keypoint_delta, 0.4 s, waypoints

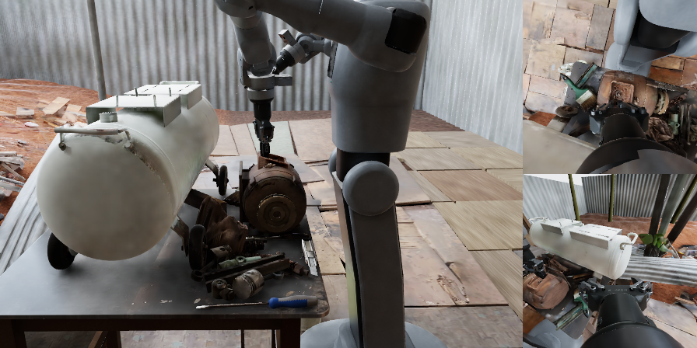R -42 229 1718, -75 58 -33, -41 -1 91, 102. L 12 380 1341, 6 100 7, 29 5 -96, 11. Camera 572, 0 30 95, 100 0 0

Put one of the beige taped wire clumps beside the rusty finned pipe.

L503458492498499519504499497
